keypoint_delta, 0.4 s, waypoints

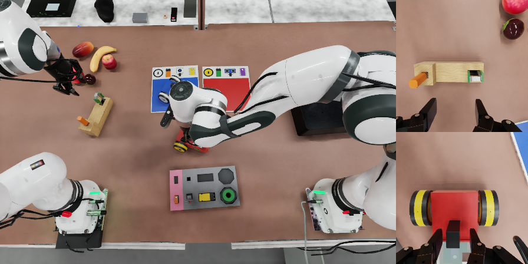R -47 851 315, 2 100 0, 35 0 94, 42. L -500 702 466, 0 100 0, 25 0 97, 57. Camera 936, -2 93 36, 100 2 0

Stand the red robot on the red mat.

R499516499495498503493500494 L501501499500499505498499497
